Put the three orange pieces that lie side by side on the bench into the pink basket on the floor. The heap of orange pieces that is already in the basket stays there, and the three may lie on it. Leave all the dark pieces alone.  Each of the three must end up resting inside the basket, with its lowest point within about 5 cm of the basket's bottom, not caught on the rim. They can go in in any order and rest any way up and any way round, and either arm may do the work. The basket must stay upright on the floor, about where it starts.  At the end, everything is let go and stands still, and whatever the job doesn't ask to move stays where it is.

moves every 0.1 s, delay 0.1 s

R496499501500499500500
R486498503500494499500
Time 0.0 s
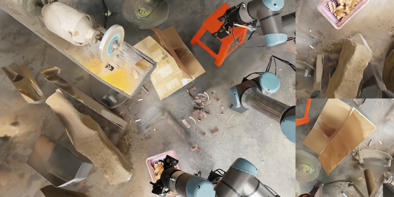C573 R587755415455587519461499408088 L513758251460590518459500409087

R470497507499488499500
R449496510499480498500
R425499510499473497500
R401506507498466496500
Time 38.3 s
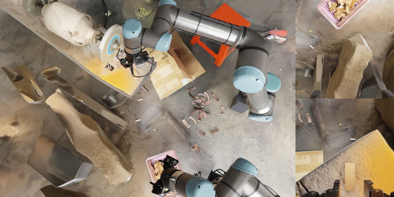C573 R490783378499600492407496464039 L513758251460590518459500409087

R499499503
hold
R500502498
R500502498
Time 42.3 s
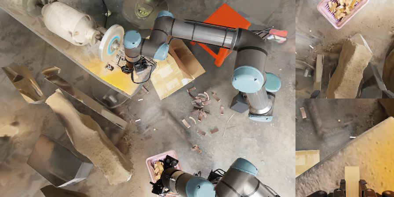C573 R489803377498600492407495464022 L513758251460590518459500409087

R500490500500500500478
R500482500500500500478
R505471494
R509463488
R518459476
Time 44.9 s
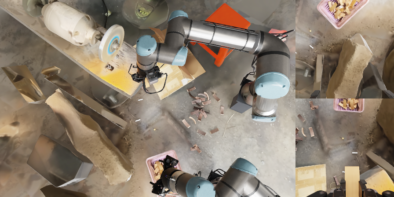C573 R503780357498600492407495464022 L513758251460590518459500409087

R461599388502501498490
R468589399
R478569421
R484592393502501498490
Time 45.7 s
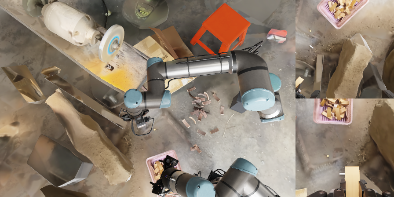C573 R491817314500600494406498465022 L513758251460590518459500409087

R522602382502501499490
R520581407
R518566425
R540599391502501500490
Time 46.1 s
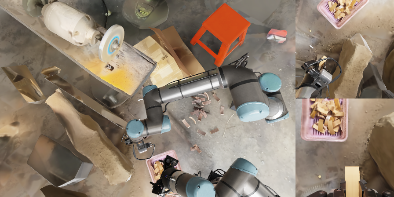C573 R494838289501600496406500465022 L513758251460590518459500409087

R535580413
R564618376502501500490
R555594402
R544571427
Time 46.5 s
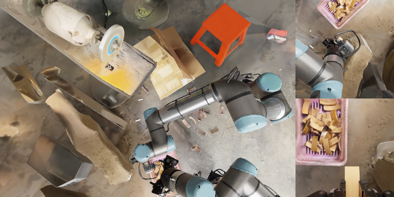C573 R502859266501600497406500466022 L513758251460590518459500409087

R565589414502501500490
R552569435
R575590419
R561570439
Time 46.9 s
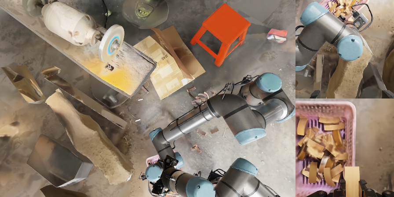C573 R515879246501600498406500467022 L513758251460590518459500409087

R569575438501501501490
R561563450
R546547464
R531530477
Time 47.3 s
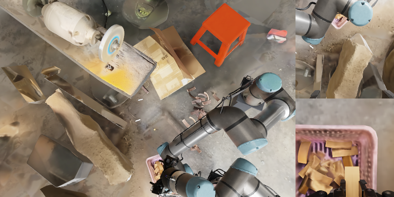C573 R530896231500600499405500467022 L513758251460590518459500409087

R518517488
R510509494
R506505497
R503503499
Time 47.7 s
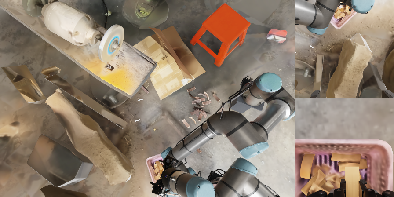C573 R535902227500600499405500468022 L513758251460590518459500409087

R502501500
hold
hold
hold
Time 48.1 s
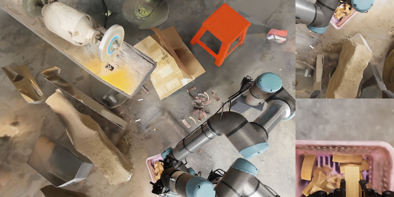C573 R536902226500600500405500468022 L513758251460590518459500409087

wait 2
R499513500
R499540500
R499554500
R499549500
R499536500
R499521500
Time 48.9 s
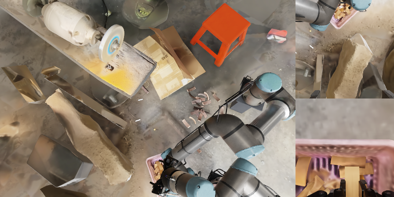C573 R536912227500600500405500468022 L513758251460590518459500409087

R499511500
R499505500
R499503500
hold
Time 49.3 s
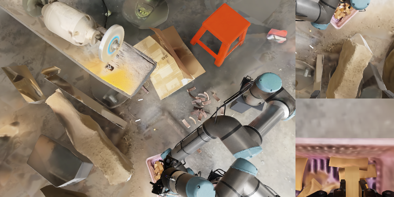C573 R536916227500600500405500468022 L513758251460590518459500409087

hold
hold
hold
hold
R500498500501500500514
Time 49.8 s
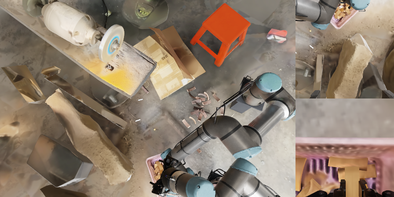C573 R536916227500600500405500468022 L513758251460590518459500409087

R500498500501500500514
R500497500501500500514
R501496499500500500514
R501487499500500500509
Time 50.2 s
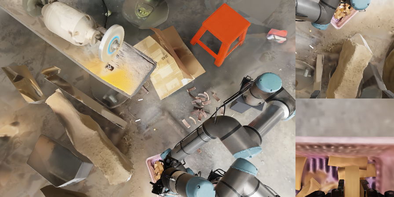C573 R536916227500600500405500468031 L513758251460590518459500409087

R500477499
R500458499
R501443499
R501427499
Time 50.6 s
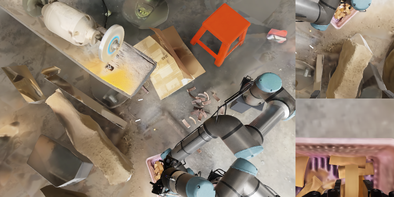C573 R535911227500600500405500468035 L513758251460590518459500409087

R501415499
R501416500
R501421500
R501442500
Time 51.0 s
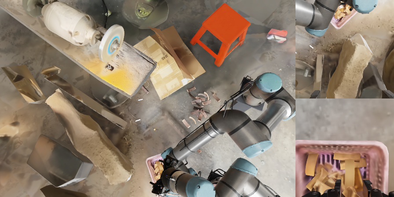C573 R535893227500600500405500468035 L513758251460590518459500409087

R501462500
R501479500
R501489500
R501495500
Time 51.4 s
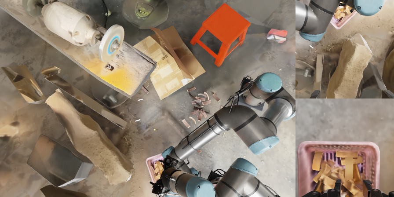C573 R535882227500600500405500468035 L513758251460590518459500409087

hold
R501502500
R500504499
R500504499
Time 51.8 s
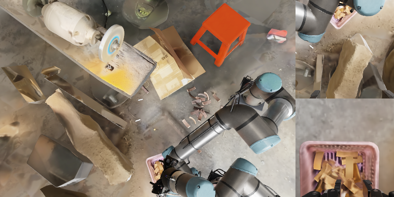C573 R536880227500600500405500468035 L513758251460590518459500409087

R500504499
R500504500
R500503500
hold
hold
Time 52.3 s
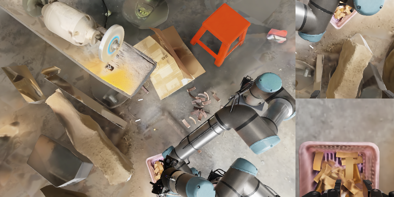C573 R536881226500600500405500468035 L513758251460590518459500409087

hold
hold
hold
hold
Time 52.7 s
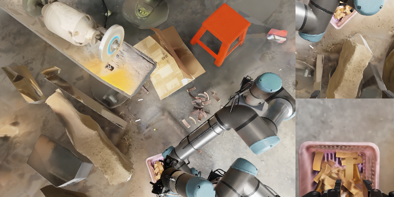C573 R536881226500600500405500468035 L513758251460590518459500409087

hold
hold
hold
hold
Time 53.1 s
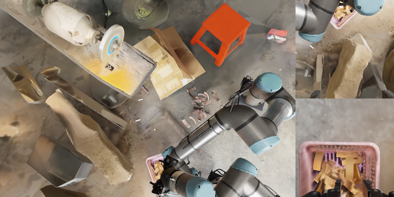C573 R536881226500600500405500468035 L513758251460590518459500409087

hold
hold
hold
hold
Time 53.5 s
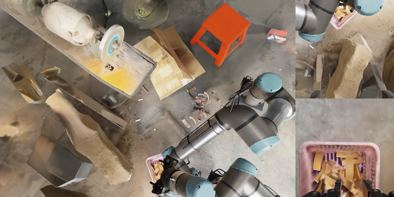C573 R536881226500600500405500468035 L513758251460590518459500409087

done
